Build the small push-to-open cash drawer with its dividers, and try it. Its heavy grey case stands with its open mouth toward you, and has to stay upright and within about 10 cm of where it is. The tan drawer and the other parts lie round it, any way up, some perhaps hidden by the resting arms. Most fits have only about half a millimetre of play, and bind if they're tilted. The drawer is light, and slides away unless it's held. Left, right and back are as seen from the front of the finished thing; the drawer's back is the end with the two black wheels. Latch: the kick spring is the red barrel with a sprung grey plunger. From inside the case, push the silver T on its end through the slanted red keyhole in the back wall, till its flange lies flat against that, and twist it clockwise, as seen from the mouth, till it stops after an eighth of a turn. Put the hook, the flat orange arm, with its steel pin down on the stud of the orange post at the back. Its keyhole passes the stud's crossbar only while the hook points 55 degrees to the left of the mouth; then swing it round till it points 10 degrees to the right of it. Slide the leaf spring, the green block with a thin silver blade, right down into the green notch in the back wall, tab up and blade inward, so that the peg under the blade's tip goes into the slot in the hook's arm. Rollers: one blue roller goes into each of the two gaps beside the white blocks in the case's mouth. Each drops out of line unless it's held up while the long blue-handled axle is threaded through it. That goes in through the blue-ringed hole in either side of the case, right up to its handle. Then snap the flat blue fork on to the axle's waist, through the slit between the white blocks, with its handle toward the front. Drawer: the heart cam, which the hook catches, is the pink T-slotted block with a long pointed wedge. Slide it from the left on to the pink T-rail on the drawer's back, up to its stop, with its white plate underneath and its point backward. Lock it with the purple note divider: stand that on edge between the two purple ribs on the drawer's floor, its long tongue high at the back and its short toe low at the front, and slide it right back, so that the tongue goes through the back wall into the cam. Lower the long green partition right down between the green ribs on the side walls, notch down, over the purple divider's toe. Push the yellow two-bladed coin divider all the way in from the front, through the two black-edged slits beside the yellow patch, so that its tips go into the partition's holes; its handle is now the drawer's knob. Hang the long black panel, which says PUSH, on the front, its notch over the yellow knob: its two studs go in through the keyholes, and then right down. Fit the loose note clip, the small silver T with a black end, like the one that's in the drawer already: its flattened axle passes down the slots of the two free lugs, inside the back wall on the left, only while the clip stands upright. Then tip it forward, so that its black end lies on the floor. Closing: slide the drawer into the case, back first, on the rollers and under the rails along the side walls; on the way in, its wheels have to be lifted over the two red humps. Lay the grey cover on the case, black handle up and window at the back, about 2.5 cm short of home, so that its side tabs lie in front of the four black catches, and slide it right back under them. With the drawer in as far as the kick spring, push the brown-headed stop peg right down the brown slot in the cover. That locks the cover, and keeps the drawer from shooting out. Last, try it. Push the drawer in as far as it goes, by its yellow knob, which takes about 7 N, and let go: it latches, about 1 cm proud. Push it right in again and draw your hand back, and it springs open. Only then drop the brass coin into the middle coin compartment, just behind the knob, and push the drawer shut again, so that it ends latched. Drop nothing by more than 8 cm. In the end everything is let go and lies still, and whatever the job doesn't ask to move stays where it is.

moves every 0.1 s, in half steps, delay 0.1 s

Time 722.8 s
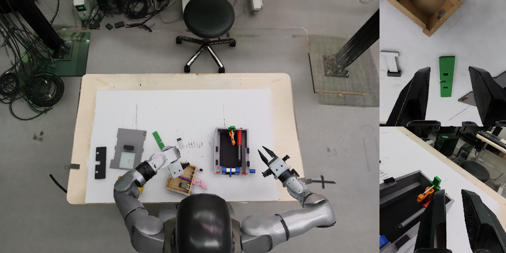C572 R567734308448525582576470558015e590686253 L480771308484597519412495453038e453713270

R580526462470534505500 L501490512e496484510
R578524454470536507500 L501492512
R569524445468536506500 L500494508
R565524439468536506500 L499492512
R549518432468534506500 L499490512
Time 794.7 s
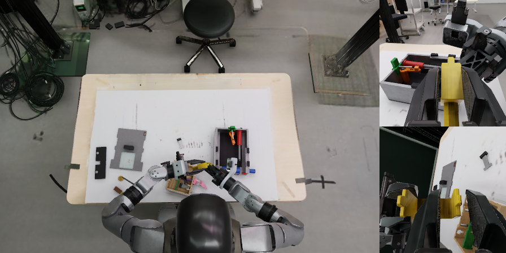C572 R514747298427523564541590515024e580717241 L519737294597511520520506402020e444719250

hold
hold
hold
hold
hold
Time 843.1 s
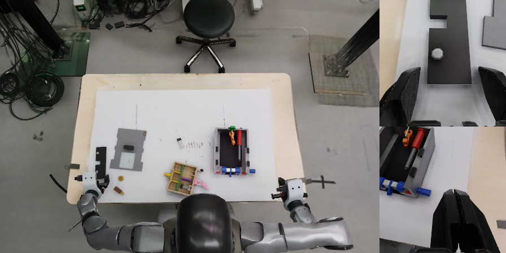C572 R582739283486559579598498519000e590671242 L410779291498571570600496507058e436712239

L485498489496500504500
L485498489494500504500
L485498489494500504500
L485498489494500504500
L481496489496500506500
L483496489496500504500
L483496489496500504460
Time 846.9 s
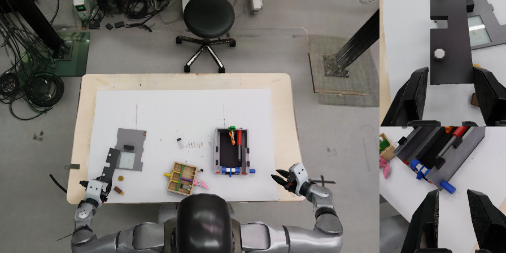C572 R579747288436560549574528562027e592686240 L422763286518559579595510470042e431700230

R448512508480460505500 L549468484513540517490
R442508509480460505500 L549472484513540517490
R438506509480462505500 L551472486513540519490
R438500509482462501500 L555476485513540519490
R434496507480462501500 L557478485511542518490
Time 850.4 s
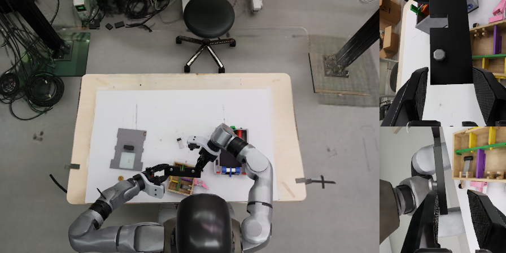C572 R509744290452568444521570568027e552693285 L485746290574551544495569428042e430695239

R464464502503492518500 L523488481500510492490
R464464502503492518500 L523486481500510492490
R464464502503492518500 L523488481500510492490
R464466502505494516500 L523488479498512492490
R464466502505494516500 L523488481498512492490
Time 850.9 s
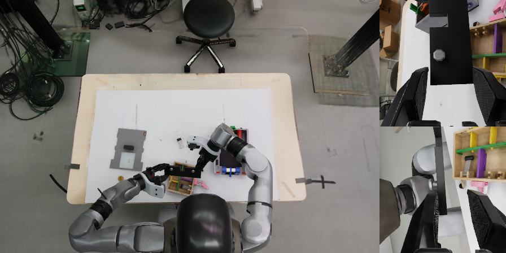C572 R509744290452567444520571568027e552693285 L485746290573551545495569428042e430696239

R464466502505494516500 L525488481498510492490
R464464502505494516500 L525486481500510492490
R464464504505494516500 L525486481500510492490
R464464502503492518500 L525486481500510490490
R464462504503492518500 L523486481500510490490
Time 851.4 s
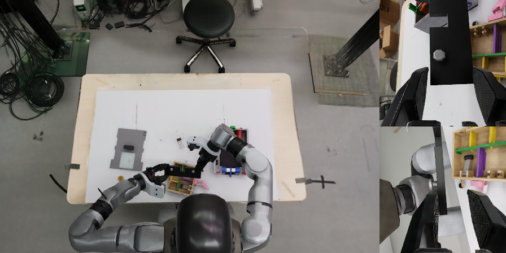C572 R509744290453568444521570568027e552693285 L485746290573552544494569428042e430696239

R464464504505492518500 L523486481500510490490
R464466502505492516500 L523486479498512492490
R466466502505492516500 L525486479498512492490
R500500500500500500500 L500500500500500500490
hold
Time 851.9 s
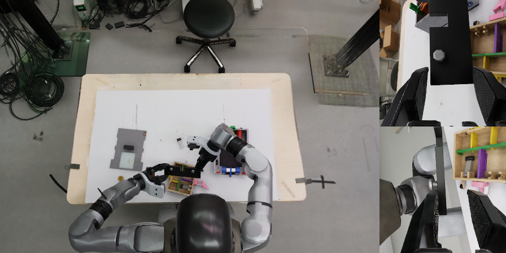C572 R508744290452567443520571567027e551694285 L485746290573552544495569428042e430696239

R494496502
R492492506 L500494502
R490490506 L500494502
R490488506 L500496502
R490488508 L500496502
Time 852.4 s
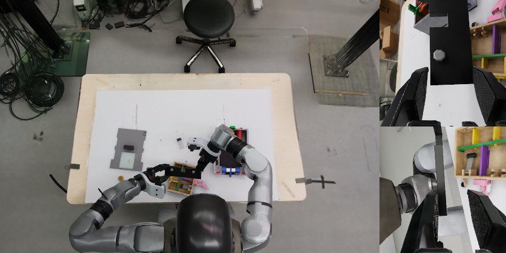C572 R509745289453567442520572566027e552694285 L486747290573552544495569428042e430696239

R490488508 L500496500
R492488508 L500496500
R490488508 L500496500
R490488508
R492488508 L500496500
R490488506
R490490508
R492490508
R490490508
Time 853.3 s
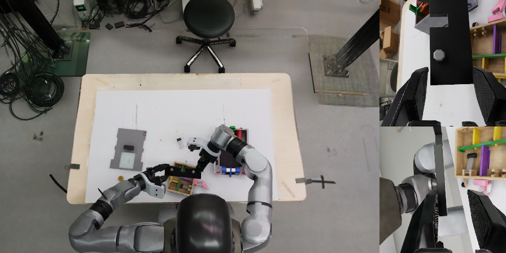C572 R509745288453566442520572566027e552694285 L486746290574551544495569428042e430696239

R490488508
R492490508
R492482506
R492474504
R495466514
R495456526506500504500
R483458531506498508500 L496506500
R473466529508496510500 L496506500
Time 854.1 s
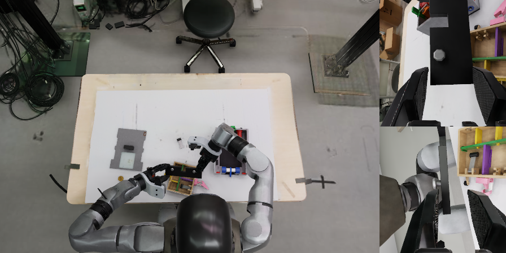C572 R509742289453566442521573566027e552692286 L486745290574550544496570429042e430696239

R463480520510496510500 L498506500
R461486512512494509500 L498504500
R462488510512494509500
R470486509510496508500
R474484509508498508500
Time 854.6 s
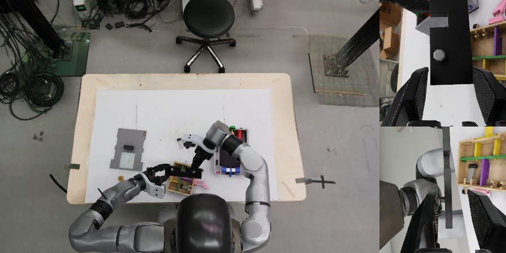C572 R504741291452566442516571568027e548692286 L486746290574551544495569428042e430696239

R474484509508498508500
R470486507508496508500
R470486507508496508500
R472486509508498508500
R476484509508498508500
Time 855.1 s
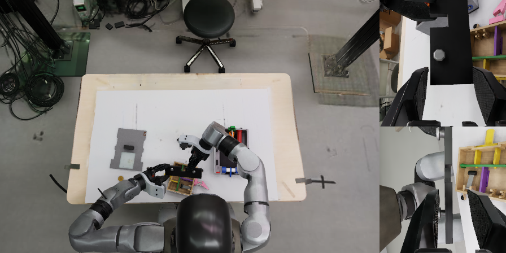C572 R501742290452567443514570570027e545693286 L486746290574551544495570428042e430696239

R480484509506498508500e490482502
R484484509504498506500e490482502
R486482507504498506500
R486482507504498506500
R486480507504498506500
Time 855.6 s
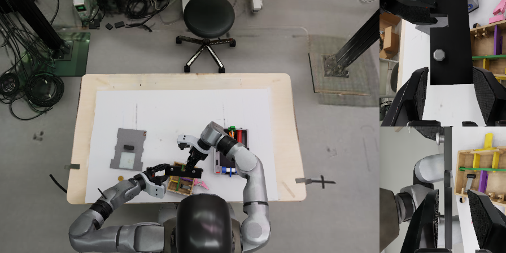C572 R500742291452567444514569571027e544692286 L486746290574551544495569428042e430696239

R488482509504500506500
R488482509504498506500
R488480509504498506500
R488482509504498506500
R488482507506498504500
R488482509506498504500
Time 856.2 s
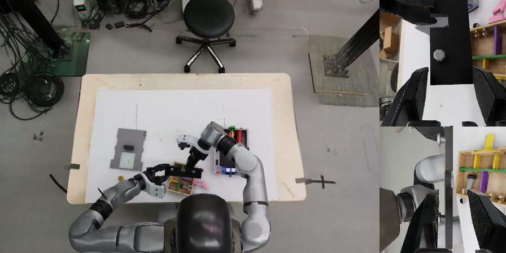C572 R500742291451567443513570571027e544692286 L486746290574551544495569428042e430696239

R488482509506498504500
R488480509504500506500
R488480507504498506500
R488480509504498506500 Le500500500
R486480509504500506500 Le500500500
R486480509504500506500 Le500500500
R488482509506500504500 Le500500500
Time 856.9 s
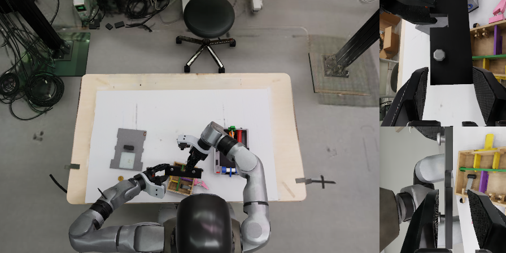C572 R500742291452567444513569571027e544692286 L486746290574551544495569428042e430696239

R486480509504498504500
R486480507504498506500
R488480509504498506500
R490482508506498506500
R490482510506500504500
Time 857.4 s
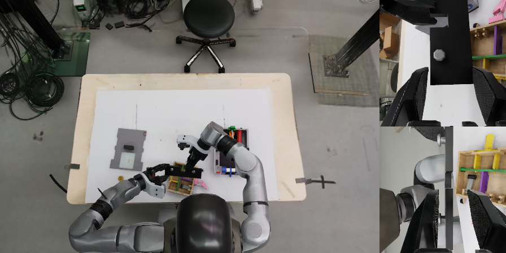C572 R500742291451567443513570571027e544692286 L486746290574551544495569428042e430696239

R488482509506500504500
R488482509504500506500
R488480509504498506500
R488480509504498506500
R488482509504498506500
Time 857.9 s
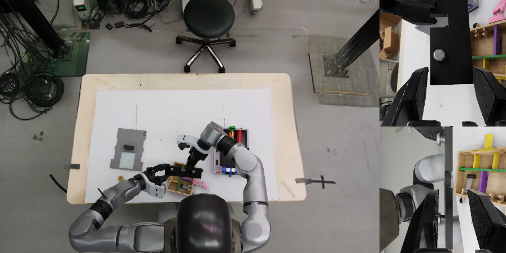C572 R500742291452567444513569571027e544692286 L486746290574551544495569428042e430696239

R488482509504498506500
R488482509504498504500
R488484507506498504500
R490484508506498504500
R490482508506500504500
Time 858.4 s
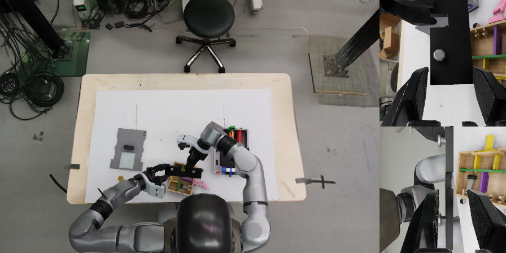C572 R500742291451567443513569571027e544692286 L486746290574551544495569428042e430696239

R490482508504500504500
R490484506e498492502
R494490502500500504500e498496500
R496492500e500496500
R494490500e500496500
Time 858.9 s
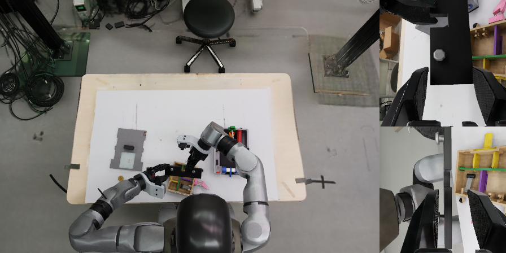C572 R500743290452567444514569571027e544692286 L486746290574551544495569428042e430696239

R492486504
R490484504
R490484506
R488484509
R488484509
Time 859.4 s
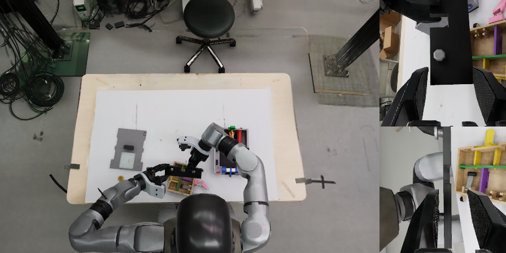C572 R501743290452567443514570570027e545692286 L486746290574551544495569428042e430696239

R488482507
R488484507
R488484507
R488484507
R488484507
R488484507
R488484507
R488484507
R480488501
R474494495504498506500
R474492495504498506500
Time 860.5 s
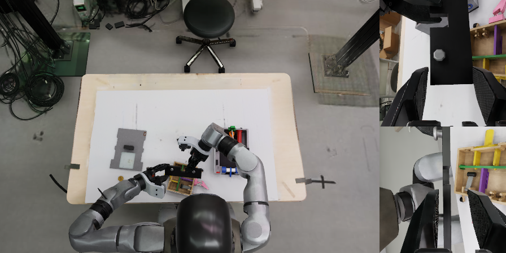C572 R500744290452567443514570570027e545693286 L486746290574551544495569428042e430696239

R474492493504498506500
R474492493504500506500
R474492493502498506500
R476490495502498508500
R476490497502500506500
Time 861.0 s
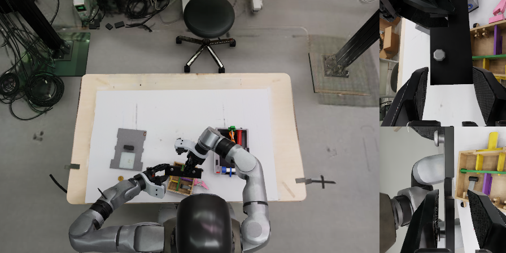C572 R498746287452567443514569571027e544694286 L486746290574551544495569428042e430696239

R478492497504500506500
R478492497502500506500
R480488497502498506500
R482484503502498506500
R486482505502500506500
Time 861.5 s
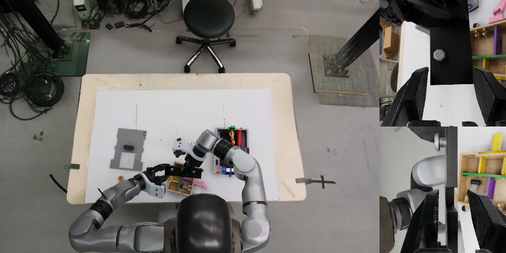C572 R496748286452567444514569571027e543696285 L486746290574551544495569428042e430696239

R486482505502500506500
R488482507502500506500
R488482507502500506500
R488482507502500506500
R488484507504500506500
R488484507502500506500
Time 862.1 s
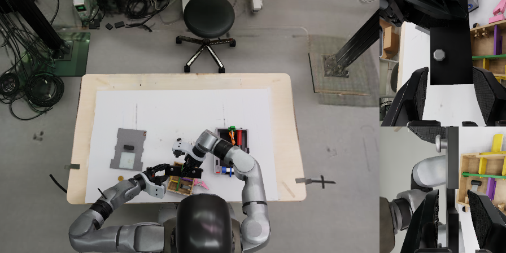C572 R496748285452567444514569571027e543696285 L486746290574551544495569428042e430696239

R486482507502500506500
R486482507502500506500
R486482505502498506500
R486482505502498506500
R488484505502500506500
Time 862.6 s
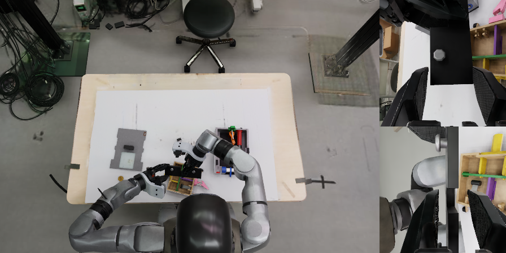C572 R496748285452567443514569571027e543696285 L486746290574551544495569428042e430696239

R488486507502500506500
R488486507502500506500
R486484507502500506500
R486484505504498506500
R488484505504498506500
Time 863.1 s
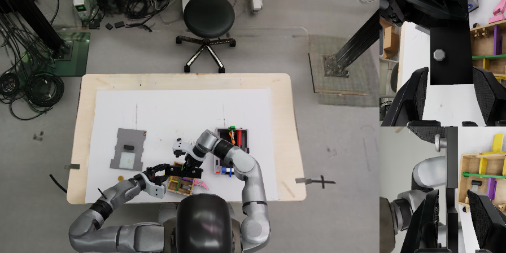C572 R496748285452567443514570570027e543696285 L486746290574551544495569428042e430696239

R488484507504498506500
R488482505502500506500
R488484507502500506500
R488484507502500506500
R486482507502500506500
R486482505502498506500
R486482505502498506500
R486484507502498506500
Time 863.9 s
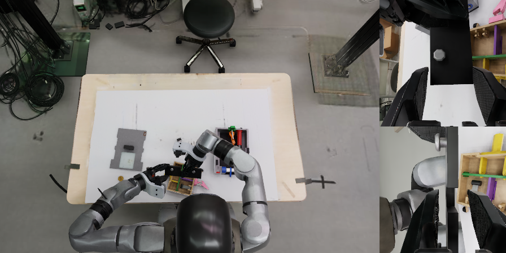C572 R496748285452567443514570570027e543696285 L486746290574551544495569428042e430696239

R488484507504498506500
R488484509504500506500
R490484508504500506500
R488484507504500506500
R488484507504500506473
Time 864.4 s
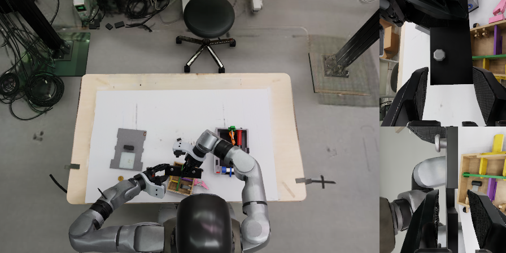C572 R496748285451566443514570570027e543696285 L486746290574551544495569428042e430696239

R488484507504498506473
R488482507502500506486
R490486508504500504493
R488486509504500504494
R490486508504500504493
R490486508
R488484509
R490486508
R490486508
R490486508504500504494
R490486508
R490486508
R490486508504500504493
R490486508
R490486508504498504493
R490486508
R490486508
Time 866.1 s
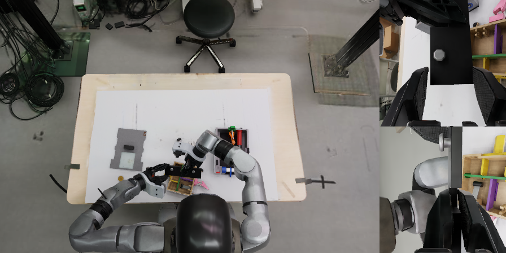C572 R496748285451566443513570570007e543696285 L486746290573551544495569428042e430696239

R488484509
R488484509504500504493
R488484509504500504493 L500500498500500500514
R490484508504500504493 L500500500500500500509
R490484508506500504493 L500500500500500500507
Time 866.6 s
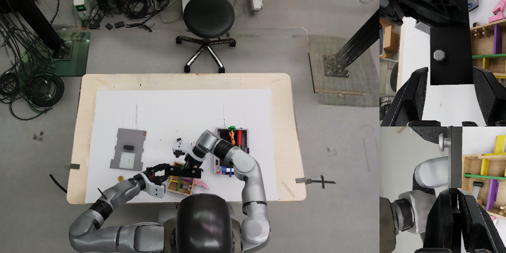C572 R496748285451566443513570570007e543696285 L486746290574551544495569428047e430696239

R488482509504498506493 L492506502
R488482507504498506493 L492506504
R486482507502500506493 L492506504
R488484509504500506493 L492506504
R488482509504500506493 L492506504
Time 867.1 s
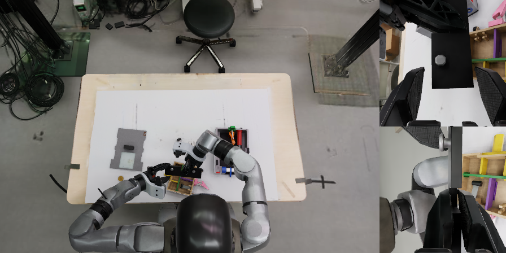C572 R496748285451566443514570570007e543696285 L487745289575550543495570428051e430695239

R488482507504500506493 L482500497
R488482507502498506493 L474492491
R486482505502498506494 L480490493
R486482507 L492492500
R488484509504498506493 L498496504
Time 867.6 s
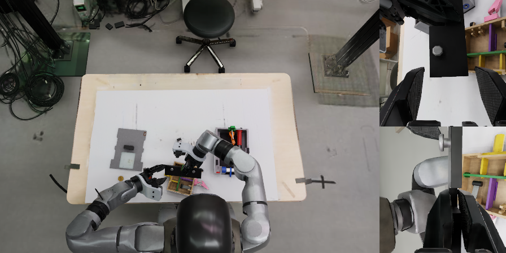C572 R496748285451566443513570570007e543696285 L483744288574552543494569428051e429692238

R488484509504500504493 L496500502
R488484507504498504493 L496500502
R488484507504498504493 L496502502
R488482507504498506493 L496502502
R488482507504498506493 L496502502
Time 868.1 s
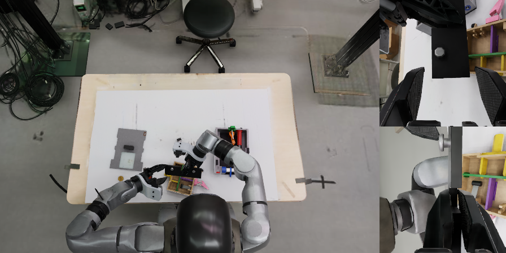C572 R496748285451566443514570570007e543696285 L484744288574551544494570428051e429692238

R488482509504500506493 L496502502
R488484509504500506493 L496502502
R488482507504500506493 L496502502
R486482507502498506493 L496502502
R486482507502498506493
R488482507
R488484509504498504493
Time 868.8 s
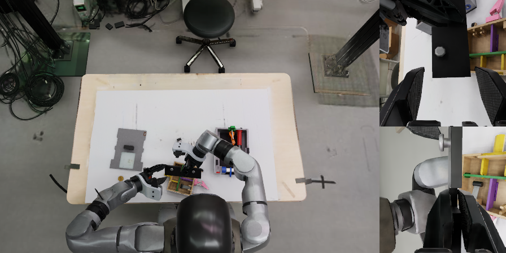C572 R496748285451566443513570570007e543696285 L483744288574551544495569428051e429692238

R490484508504498504493
R490484508504500504493
R488482509504498506493
R490482510506500506493
R488482509504498506493
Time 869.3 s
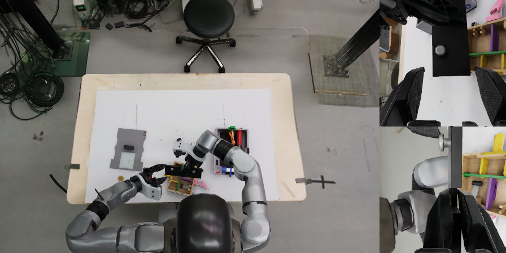C572 R496748285451566443514570570007e543696285 L483744288574551544495569428051e429692238

R488482509504498506493
R486482507504498506493
R488484507504498506493
R488484509504498504493
R488482509504498504493
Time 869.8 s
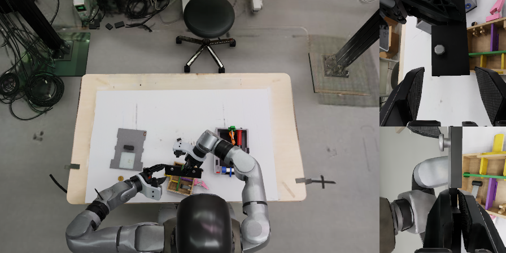C572 R496748285451566443513570570007e543696285 L483744288574551544495569428051e429692238

R488484507504498504493
R488482509506498506493
R488482509506500506493
R488482509504500506493
R488482509504500506493
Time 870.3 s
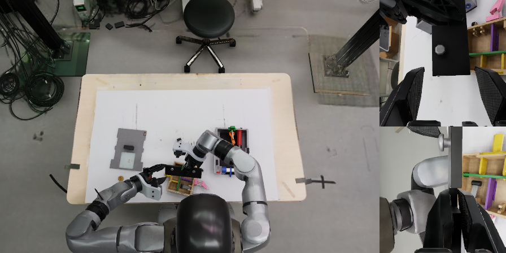C572 R496748285451567444514570571007e544696285 L483744288574551544495569428051e429692238

R486482507
R486482505
R487482513499512512493 L488492493494498494475
R485482521495526520493 L475484485487496487475
R485480529495536526493 L481484489481494477485
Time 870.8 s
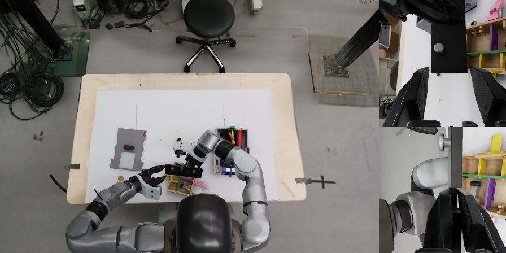C572 R496749286448565445516571569007e545697285 L482744288574551544497568426034e429692238

R479474529495538528493 L498490498477492469500
R475470529495538530493 L506498504472490465500
R477470529495538530493 L504502502468490465500
R480470533497538530493 L504504502468490465500
R480468535499538530493 L504502502468490465500
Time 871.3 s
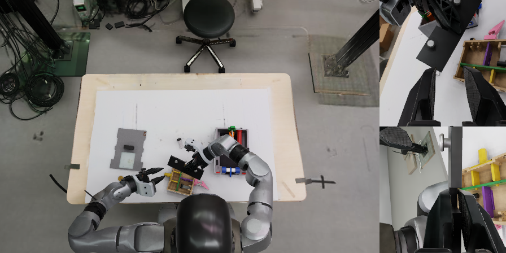C572 R497750290423552462526579556007e556704281 L481743288582540540518549415026e430696238

R478466535499538530493 L504502504470490467500
R480464537499538530493 L502502504470490467500
R482464539499540530493 L504502504470490465500
R482464541499540530493 L502504504470490465500
R484466541499540530493 L504504504470490465500
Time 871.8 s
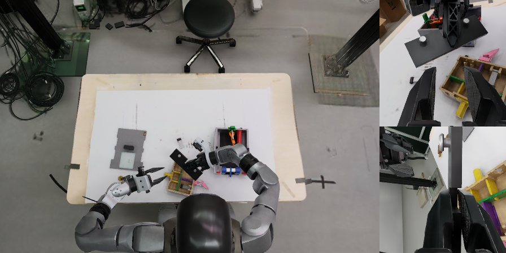C572 R496751294410539483528585544007e562710275 L483744288587528540534524409026e432703238

R486464543499540530493 L502504504470490467500
R488464545499542530493 L504504504470490467500
R490462545499542530493 L504504504468490467500
R490462545501542528493 L504504504470490467500
R488460543501540530493 L504506504470490465500
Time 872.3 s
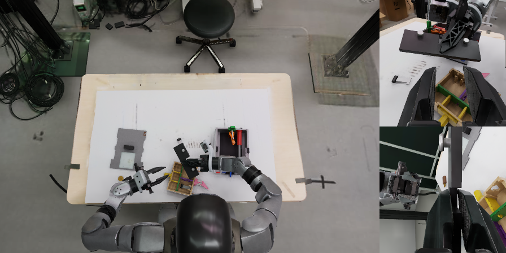C572 R495751299404525510526592530007e565717266 L484744290589515543544493411026e434708238

R490464543501540528493e486536457 L504506504470492465500
R492464542499542528493e480536455 L504508502468492467500
R496466542501542526493 L504508502468492467500
R500466544503542524493 L506506502468492465500
R498468542501540526493 L508508500468492465500
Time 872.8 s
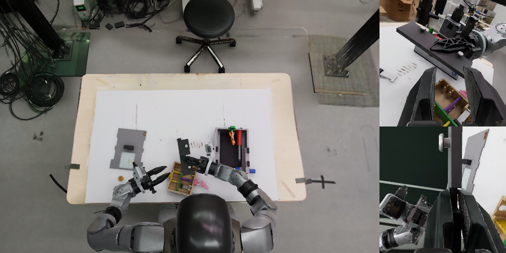C572 R494750304408511538519597518007e563725256 L484745291587502549546462420026e437713237

R500468540499542526493 L506510500468492467500
R502472534503528518493 L508510500470492467500
R501472522506514510493e479510487 L508510498470492465500
R499472514506504506493e486506495 L508508498470492465500
R496478510506500504493 L506508498468492465500
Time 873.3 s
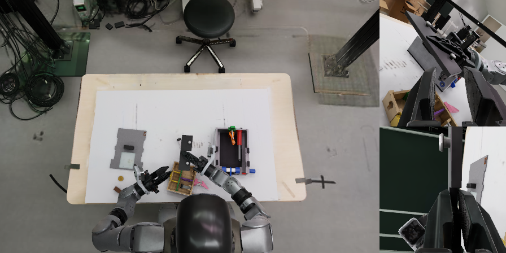C572 R495749309418503557511599511007e559729250 L485747292582492557539435435026e439716236

R494476508508498504493 L508508500468492465500
R494476508508498506493 L510506500470492465500
R492474508508500506493 L510506500470492465500
R492474508506500506493 L510506498470492465500
R492474508506500506493 L512506497470492463500e519518477
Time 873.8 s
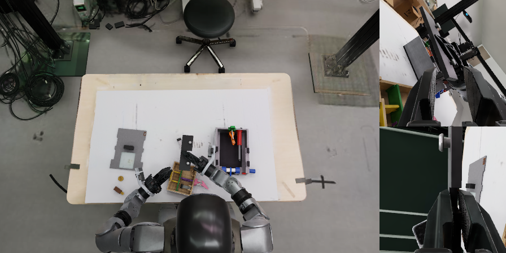C572 R495750309418503557512599511007e558729249 L486749293573487567525414456026e442719235

R494474508506500506493 L512506499472492463500e521520475
R494474508508500506493 L510504502472492465500
R492474506508500504493 L510504502472494467500
R492474508508500504493 L510506500470492465500
R492474508506500504493 L514504499470492465500e523514475
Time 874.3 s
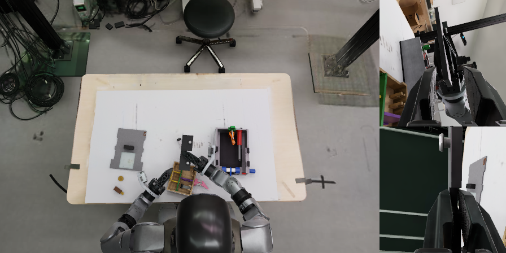C572 R495750309418503557512599511007e558729249 L487751294563485576503403478026e445722231

R492474506506498506493 L512502497481496477500e519512479
R492474506506498506493 L508496498493502488500
R492474506508498506493 L508494498
R494474508508500506493 L512498495
R494474508506500506493 L510498496
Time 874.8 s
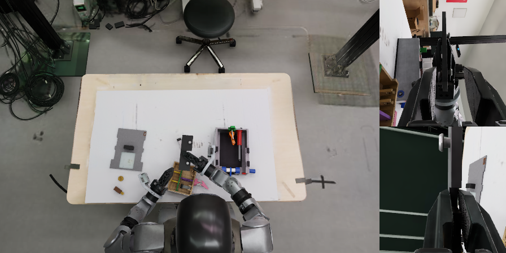C572 R495750309418503557512599511007e558729249 L487751294558486580491401489026e447723228

R494474508506500506493 L510498496
R494476508506500504493 L510498496
R494474508508500504493 L510496496
R494474508508500506493 L510498496
R494474508508500506493 L510498494
R494474508506500506493 L510498494
